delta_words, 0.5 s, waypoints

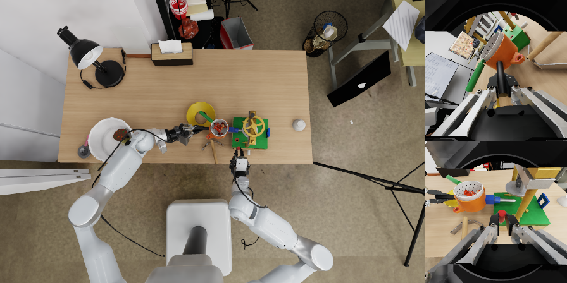R 126 994 94, 4 55 84, 100 0 -5, 15. L -51 1026 200, 90 34 28, -5 71 -71, 16. Camera 1127, 0 99 13, 100 0 0

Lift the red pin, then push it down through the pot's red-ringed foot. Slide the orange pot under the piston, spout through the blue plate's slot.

R tipaway 0 close 15 L right 21 near 3 tipaway 0 close 16
